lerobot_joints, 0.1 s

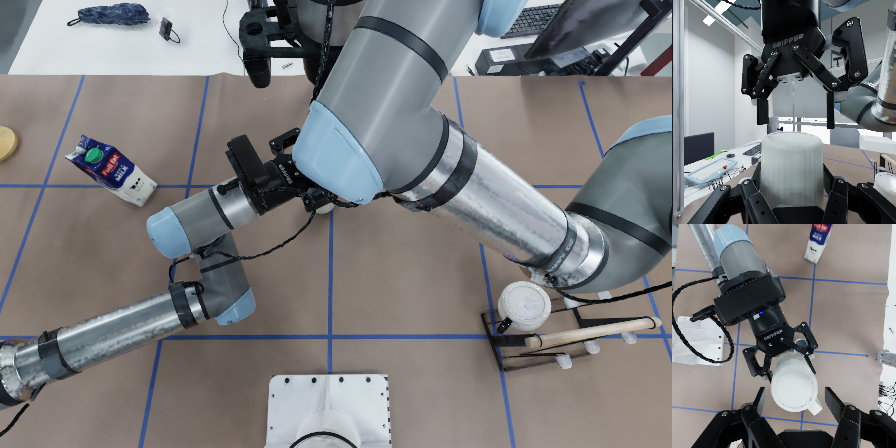R joints 46 -21 97 -131 120 -41, 494 -18 392, -1 0 -100, 100 8 -1, 87. L joints -29 -127 -80 -192 -81 -19, 499 -27 329, 49 -87 0, -87 -49 1, 81. Camera 192 -13 795, 35 -1 -94, -1 -100 1
{"right_j1.pos": 45.5, "right_j2.pos": -21.2, "right_j3.pos": 96.7, "right_j4.pos": -131.3, "right_j5.pos": 120.5, "right_j6.pos": -40.8, "right_grip.pos": 99, "left_j1.pos": -28.6, "left_j2.pos": -127.5, "left_j3.pos": -80.2, "left_j4.pos": -191.8, "left_j5.pos": -81.0, "left_j6.pos": -19.2, "left_grip.pos": 92}

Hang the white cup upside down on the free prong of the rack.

{"right_j1.pos": 44.5, "right_j2.pos": -23.2, "right_j3.pos": 96.6, "right_j4.pos": -128.6, "right_j5.pos": 119.9, "right_j6.pos": -39.8, "right_grip.pos": 100, "left_j1.pos": -28.6, "left_j2.pos": -127.5, "left_j3.pos": -80.1, "left_j4.pos": -191.8, "left_j5.pos": -81.0, "left_j6.pos": -19.2, "left_grip.pos": 70}
